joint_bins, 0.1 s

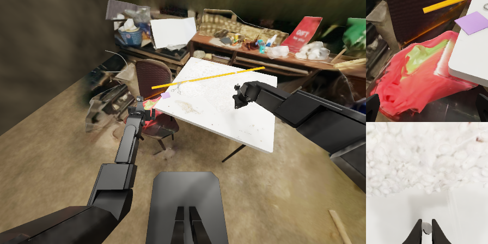R joints -50 33 63 -52 -63 -8 71, 643 -327 58, 3 -3 -100, 14 -99 3, 9. L joints 6 -9 -1 86 -1 0 -35, 607 265 83, 84 8 -54, -1 -99 -16, 99. Torso joints 40. Base. Camera 219 26 594, 50 0 -86, 0 -100 0

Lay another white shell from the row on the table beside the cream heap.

129 119 128 124 130 117 128 0 128 128 128 128 128 128 128 252 128 128 128 128
